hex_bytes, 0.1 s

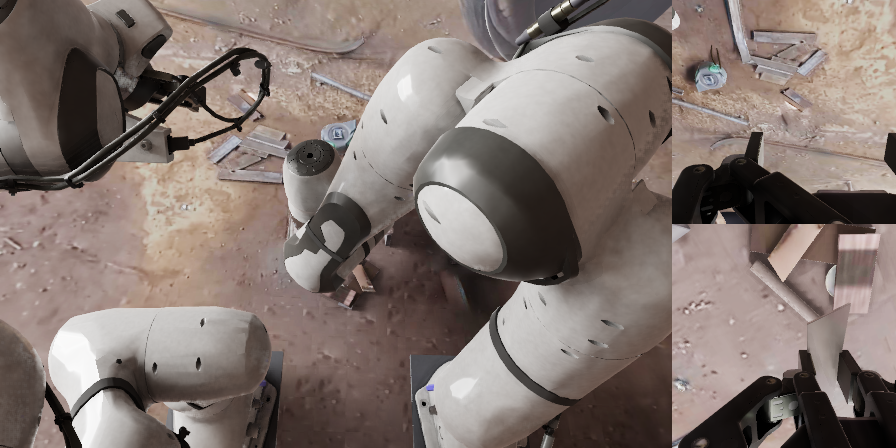R -46 887 388, 0 100 1, -50 1 -87, 24. L -257 526 465, 3 88 47, -100 0 6, 89. Camera 969, -2 89 46, 100 2 0

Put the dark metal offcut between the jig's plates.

7FF800806800800800FFF800800800800800800000
